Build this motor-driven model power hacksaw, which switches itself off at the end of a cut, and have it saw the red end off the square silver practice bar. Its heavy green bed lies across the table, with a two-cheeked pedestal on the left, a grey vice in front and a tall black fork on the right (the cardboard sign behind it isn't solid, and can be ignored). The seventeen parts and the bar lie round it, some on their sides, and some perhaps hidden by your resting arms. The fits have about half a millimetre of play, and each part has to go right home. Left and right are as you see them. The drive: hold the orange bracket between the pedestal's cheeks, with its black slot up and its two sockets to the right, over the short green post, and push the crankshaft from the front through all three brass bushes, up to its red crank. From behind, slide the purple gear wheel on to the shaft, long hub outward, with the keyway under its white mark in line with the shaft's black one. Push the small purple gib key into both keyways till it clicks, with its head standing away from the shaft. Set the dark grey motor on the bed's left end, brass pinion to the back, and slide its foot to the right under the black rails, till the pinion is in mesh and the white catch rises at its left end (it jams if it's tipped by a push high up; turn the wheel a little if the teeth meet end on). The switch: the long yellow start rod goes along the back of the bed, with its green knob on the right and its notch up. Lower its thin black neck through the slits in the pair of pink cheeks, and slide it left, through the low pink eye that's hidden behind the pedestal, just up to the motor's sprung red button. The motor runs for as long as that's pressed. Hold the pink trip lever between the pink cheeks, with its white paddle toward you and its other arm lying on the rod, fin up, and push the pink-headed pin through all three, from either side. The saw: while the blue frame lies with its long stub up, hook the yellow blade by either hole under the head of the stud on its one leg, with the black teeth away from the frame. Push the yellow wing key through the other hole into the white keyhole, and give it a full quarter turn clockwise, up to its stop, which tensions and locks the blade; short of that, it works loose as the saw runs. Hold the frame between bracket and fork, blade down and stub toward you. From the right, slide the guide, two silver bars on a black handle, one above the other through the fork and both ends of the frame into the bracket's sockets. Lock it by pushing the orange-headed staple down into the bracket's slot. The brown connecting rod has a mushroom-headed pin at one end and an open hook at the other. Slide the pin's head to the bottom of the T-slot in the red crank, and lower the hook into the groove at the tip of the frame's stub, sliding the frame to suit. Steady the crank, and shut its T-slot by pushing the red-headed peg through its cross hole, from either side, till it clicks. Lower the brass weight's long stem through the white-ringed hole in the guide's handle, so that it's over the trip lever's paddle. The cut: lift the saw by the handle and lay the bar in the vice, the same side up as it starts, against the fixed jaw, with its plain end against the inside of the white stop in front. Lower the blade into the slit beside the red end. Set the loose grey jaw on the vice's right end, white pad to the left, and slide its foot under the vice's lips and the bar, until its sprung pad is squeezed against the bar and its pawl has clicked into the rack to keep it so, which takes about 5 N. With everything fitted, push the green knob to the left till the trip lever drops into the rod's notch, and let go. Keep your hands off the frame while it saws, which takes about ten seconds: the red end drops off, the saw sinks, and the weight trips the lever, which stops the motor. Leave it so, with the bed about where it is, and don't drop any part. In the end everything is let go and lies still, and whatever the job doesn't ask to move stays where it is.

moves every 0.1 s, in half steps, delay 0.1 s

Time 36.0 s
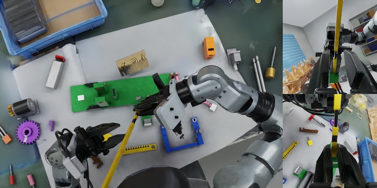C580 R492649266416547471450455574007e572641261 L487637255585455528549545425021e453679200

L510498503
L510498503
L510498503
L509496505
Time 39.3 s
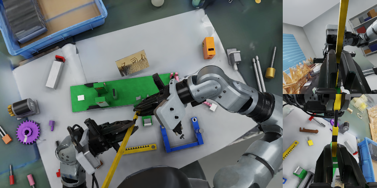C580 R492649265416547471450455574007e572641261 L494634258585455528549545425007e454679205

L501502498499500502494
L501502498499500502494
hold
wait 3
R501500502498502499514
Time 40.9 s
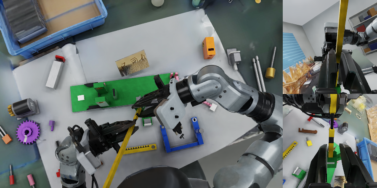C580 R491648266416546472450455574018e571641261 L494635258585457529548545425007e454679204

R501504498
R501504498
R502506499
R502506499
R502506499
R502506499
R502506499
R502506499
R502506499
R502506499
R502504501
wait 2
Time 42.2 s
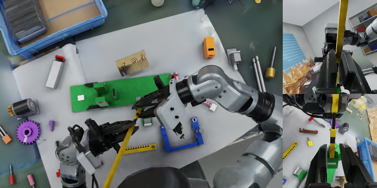C580 R492649265416546471450455574018e572641261 L494634258585456528548545425007e454679204

R508498502501502498517 L491506495497502497494
R517494505501502498517 L482514491492502491494
R523488507500500500510 L477520487490502491494
R519484506 L479518488492502491494
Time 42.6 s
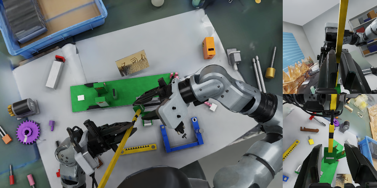C580 R494649266417547471450457575034e573640260 L492636257584455529549541423007e454679202

R517484507 L479516488492502491494
R517486507 L477518487492502491494
R519486507 L475520486490502491494
R519486507 L475520486490502491494
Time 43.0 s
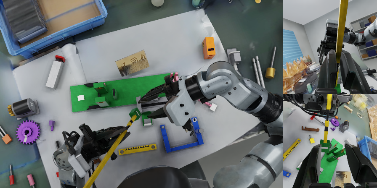C580 R497646267417547471449456574036e575639258 L488640254582451530550533420007e455680197

R515488504 L479516488491502493494
R519494506497500503500 L481516488493502494494
R525498507493500502500 L481516488493502494494
R530500511489500503500 L481518488491502493494
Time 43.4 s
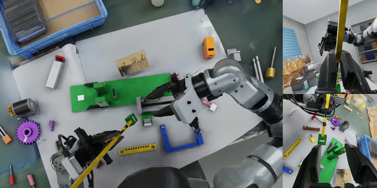C580 R500646268417546470449458575036e576638257 L485642253580449531550528418007e456679194

R532498511489498503500 L481516488491502493494
R528500510491498504500 L482514489491502493494
R519508506488498505500 L490510493
R512518501484498504500 L495506496
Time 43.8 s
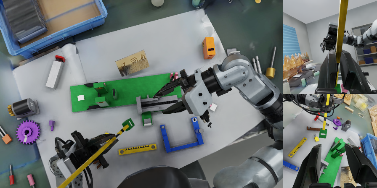C580 R505647270416543466449463578036e577640255 L482645251578447533550521416007e457679191

R508526500482498505500 L499502498
R506526500482498503500
R499528496484498504500
R492528491487498502500
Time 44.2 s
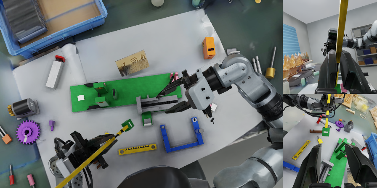C580 R506651270415536461450471581036e577644254 L482645251578446533550521416007e457679191

R488532490487498502500
R488530492487498501500
R490528493487498501500e495506503
R491524493490500499500e498502501
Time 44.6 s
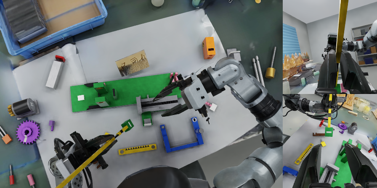C580 R505656268415532457449477583036e576647254 L482645251578447533550521416007e457679190

R488516492
R484508489 Le490494499
R482508489 Le488494499
R482506489
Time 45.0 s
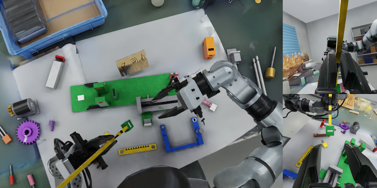C580 R502659267415530456450480584036e575648255 L482645250579448533550521416007e456678190

R484506491
R486506490
R486506492
R488504492
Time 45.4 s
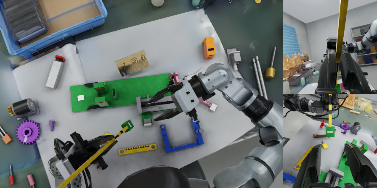C580 R500660266415530456450480584036e575649255 L482645251578447533550521416007e455678190

R491502493
R491502493
R491502493
R490502493
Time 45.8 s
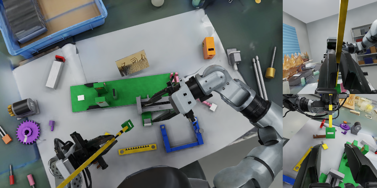C580 R499660265415530456450480584036e574649255 L482645251578447533550521416007e455678190

R491502493
R490502493
R490502493
R490502493
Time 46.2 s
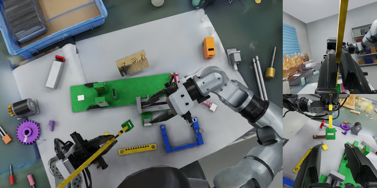C580 R497661265415530456450480584036e573650255 L482645251578447533550521416007e455678190

R491502493
R491502493
R490500493
R490500493
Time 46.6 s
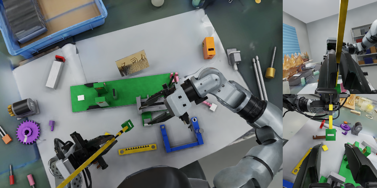C580 R496661264415530456450480584036e573650256 L482645251578447533550521416007e455678190

R491500493
R495500494 Le490496499
R497500495 Le490494499
R497500497
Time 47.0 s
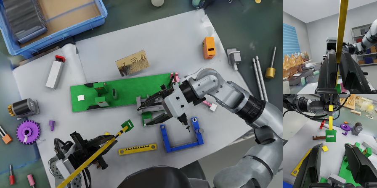C580 R495662264415530456450480584036e573650256 L482645251578447533550521416007e455678190

R499500498
hold
hold
hold
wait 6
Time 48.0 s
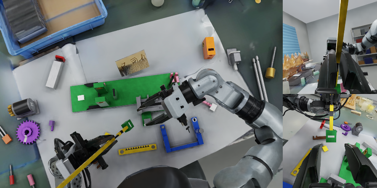C580 R495662263416530456449480584036e572651256 L482645251578447533550521416007e454677190

R497500497
R495502496499498502500
R493504496
R492504498
R494506498
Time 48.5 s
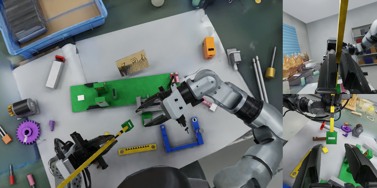C580 R494662263416530455448479583036e572651256 L482645251578447533550521416007e454677190

R494504498
R493504496
R493504496
R493506496
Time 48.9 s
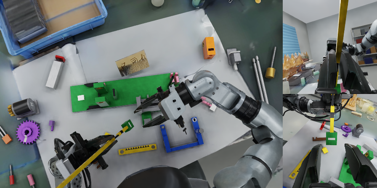C580 R493662262416529455448479583036e571652256 L482645251578447533550521416007e454677190

R493506496
R493506496
R493504496
R493504496
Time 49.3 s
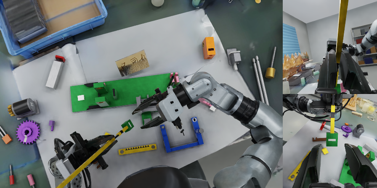C580 R492663261416529455449479583036e571652257 L482645251578447533550521416007e454677190

R493504496
R491504495
R491504495
R491504493
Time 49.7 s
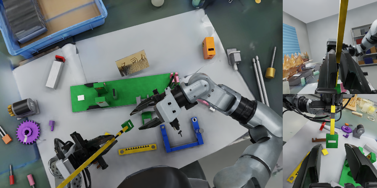C580 R491663261416529455449479583036e570653257 L482645251578447533550521416007e454677190

R493506494
R495504496
R495504496
R493504496
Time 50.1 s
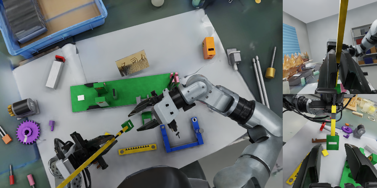C580 R490664260416530455449479583036e569653257 L482645251578447533550521416007e454677190

R491504495
R491504495
R491504495
R493504496
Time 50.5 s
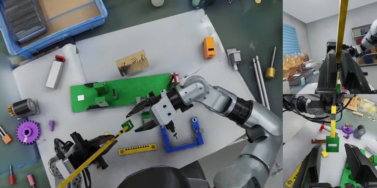C580 R488664259416529455449479583036e569654258 L482645251578447533550521416007e454677190

R495504496
R495504496
R493504496
R491504495
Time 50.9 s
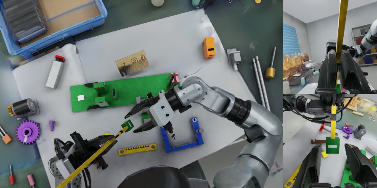C580 R487665259416530455449479583036e568654258 L482645251578447533550521416007e454677190

R491504493
R491504493
R491504493
R493504496
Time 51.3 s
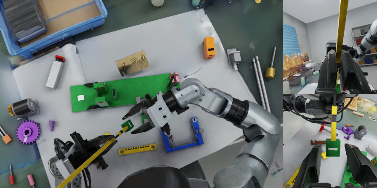C580 R486665258416529455449479583036e567655258 L482645251578447533550521416007e454677190

R497502497
hold
hold
hold
R500502500500500500464
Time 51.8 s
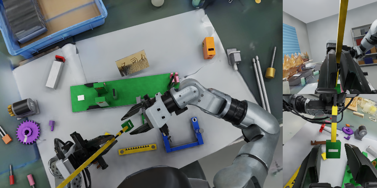C580 R485665258416530455449479583036e567655258 L482645251578447533550521416007e454677190

R500502500500500500464
R500500500500502500479
R500500500499502502479
R500500500499502502479
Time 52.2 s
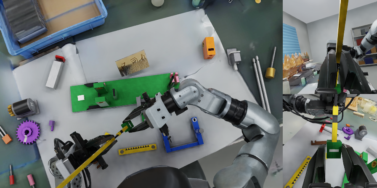C580 R485665258416530455448479583022e567655258 L482645251578447534550521416007e454677190

hold
hold
hold
hold
hold
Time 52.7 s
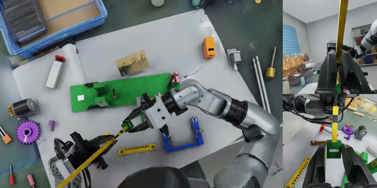C580 R485666258415529456449479583022e567655258 L482645251578447533550521416007e454677190

hold
L498500499502500501514
L498500499502500501513
L499500502500500500509
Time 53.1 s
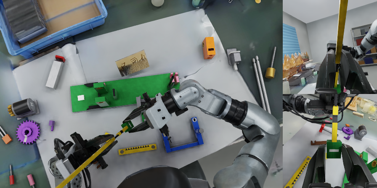C580 R486666258415529456449479584022e567655258 L482645251578447533550521416013e454677190

hold
hold
hold
hold
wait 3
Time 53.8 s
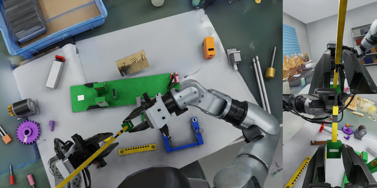C580 R486666258415529456449479584022e567655258 L482645251578447533550521416018e454677190

R493496510501498498490 L492506498
R488492519501500496490 L487510494
R486490525500500492490 L482512491
R488494528500500492490 L482512491
R487492532500504494490 L485512487
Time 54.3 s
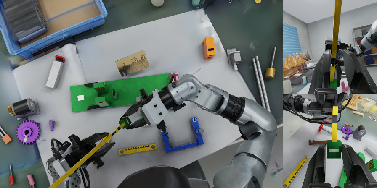C580 R484664260418533454446480582022e564654261 L479646251576446535552520417019e454677189

R491498539501508490490 L485514485
R495500546504510487490 L486514483501504504500
R495504553504512485490 L485514481501506504500
R499508554505512483490 L482512484e482486489
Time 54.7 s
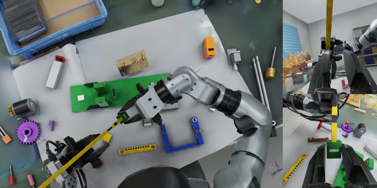C580 R482663265419537455446481582022e561652264 L476648249577447534551520416019e453676189

R503508534505500483490 L477508491e482486491
R507512535504502480490 L478508498495496503500
R510514532504504480490 L477506506490494505500
R513516533506504481490 L475506514487492509500
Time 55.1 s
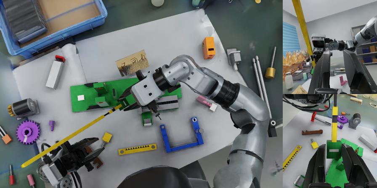C580 R482664272421546458447485583022e558649266 L473650248578449535550520416019e450674187

R515514534506504481490 L472504517487492509500
R515512535507504481490 L473504515487492509500
R517512534506504481490 L479504517487492509500
R522514533506506481490 L482506518487492509500
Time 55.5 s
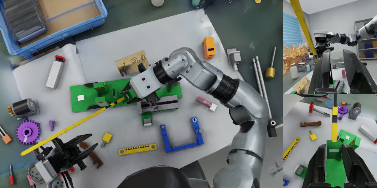C580 R484666277426554461447488584022e557646268 L469651251580456542553516416019e447672187

R524514534506506481490 L484508518489490509500
R524512534508506479490 L484508520489490509500
R522510533507506481490 L486508521488490511500e479480500
R518506524506504485490 L490506514491494508500e482482499
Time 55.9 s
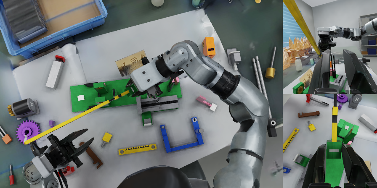C580 R488669282431564465448492585022e556643269 L466652255579464550557512418019e444669187

R520506524504504487490 L490506512494494507500
R523506528506506485490 L490506514492492506500
R526506532507508483490 L487508517491490510500
R529506531507506483490 L489508518490490512500
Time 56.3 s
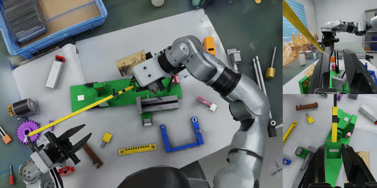C580 R491670285435568467450494586022e556642270 L465653257578468554559510420019e442667187

R529506531505506483490 L487508517490490512500
R525504528506506485490e501472504 L490506514493492510500
R526502526506506485490e503468503 L490506514493494510500
R527502522504508487490 L487506515495492511500
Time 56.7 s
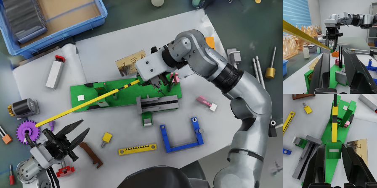C580 R495671290441576472452496588022e555639270 L463655260577476559562508422019e441665187

R527506522504508487490 L485506516494490513500
R530504527504508485490 L485506516494490513500
R531502530505508483490 L485506516492490512500
R531502530507508483490 L485506515495490511500
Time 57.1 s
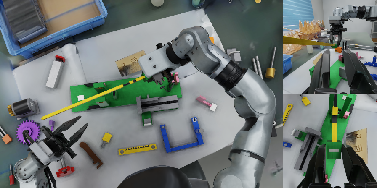C580 R499672293446580474455498589022e556636270 L461656262575484564566508425019e439664187

R532502526506508485490 L485504515495490511500
R536500527506510485490 L485504515496492513500
R536498527506510485490e506472500 L485504515494492513500
R536498527506510485490e504470499 L483504514496490513500
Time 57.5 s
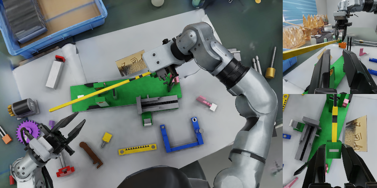C580 R504673296452585478458499591022e556634270 L460658265573490568568509428019e438662188

R535500523504510487490 L481504515494490513500
R536504521502510486490 L483504514496490513500
R526498518503508490490 L487500511497492510500
R530498519505508489490 L487500511497492510500
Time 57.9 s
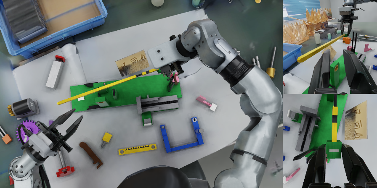C580 R509674299457588481461501592022e557631270 L457659267569497572572510431019e437661188

R534498520505508489490 L485500510497492510500
R539496524506510487490 L482500512499492512500
R539496524506510487490 L482500512498490514500
R541496522506510485490e506476495 L482502513498490514500
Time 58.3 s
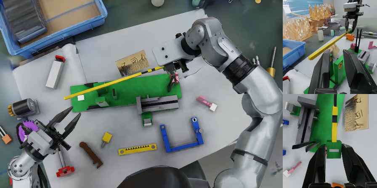C580 R513675301460590483464502593022e557630270 L456660269567501574574511433019e436660189

R541498522506510485490e506474495 L482502513498490514500
R535498516505510489490 L485500510499492510500
R534504512503510490490 L483500510497492510500
R536502512505510491490 L483498510499492512500
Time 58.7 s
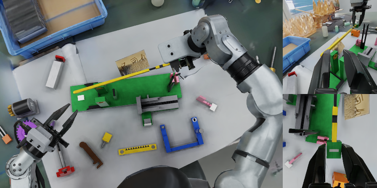C580 R519675303466593487468502595022e558628269 L454661270563506577576513437019e435658189

R538502513505512489490 L480498511498492514500
R542502514506512487490 L480496511499490512500
R544504515504512487490 L480496511499490512500e499500504
R544504513504512487490 L480498511501490513500e499500504
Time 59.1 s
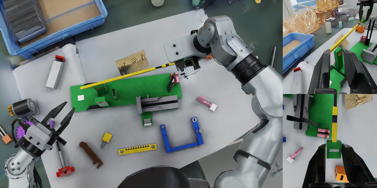C580 R523676304470595489473502596022e560627268 L452662272559512580578516440019e435657189

R546504513504512487490 L480498513501490513500
R537504511503510490490 L485496508499494510500
R533508507502508492490 L485496508499494510500
R534512504504508493490e513486491 L483496508499492510500
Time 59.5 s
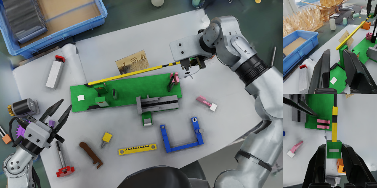C580 R528677305474596491477503597022e562626267 L449662274555516582580519443019e434657190

R541516501505510491490e515486490 L481496509501492513500
R542520498501510488490 L481496509501492513500
R542522498501510488490 L478494510501492513500
R544522498501512488490 L478494510501490513500
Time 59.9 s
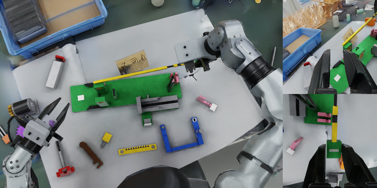C580 R532679304476597494479501598022e564625266 L448662275551519584581522446019e434656190

R549522497501512488490 L478496510500490515500
R539518501503510490490 L483496508501492511500
R534522499502508492490 L481492507501492513500
R528528498502506492490 L478492510500490515500
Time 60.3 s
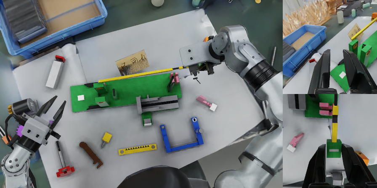C580 R536682303478597495482501598022e566625265 L445663276546522586582525449019e433655191

R528532496500506492490 L474492511501488517500
R528532496500506494490 L471490513501488517500
R529532494500506494490 L472490511501488517500
R521530498502506494490 L469488512501488519500
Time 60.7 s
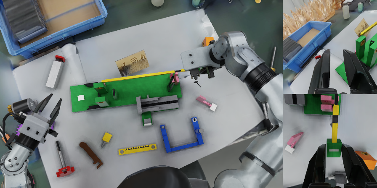C580 R538688302480598495483501599022e567627265 L441663278538527588583532454019e432653191

R516528501502504494490 L469490512501488519500
R513524506 L469488512503488520500
R511520505 L470490510501488517500
R512516508 L473490509501488517500
